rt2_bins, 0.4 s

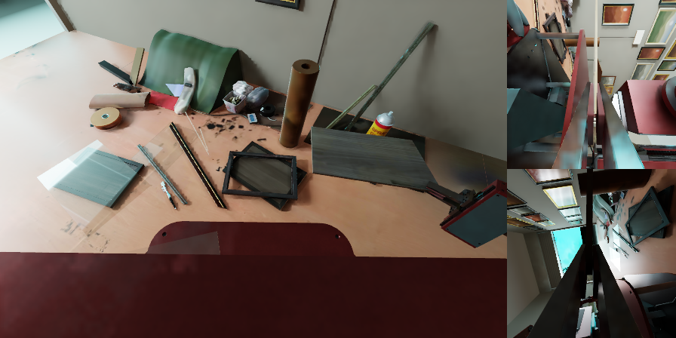R 350 -450 458, 68 72 -10, -17 3 -98, 5. L -6 334 376, 74 -67 0, 0 0 100, 2. Base. Camera 95 0 908, 56 -1 -83, 1 -100 1

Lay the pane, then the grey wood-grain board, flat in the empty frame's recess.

0 128 128 128 128 128 128 255 133 128 128 126 128 126 255 128 128 128
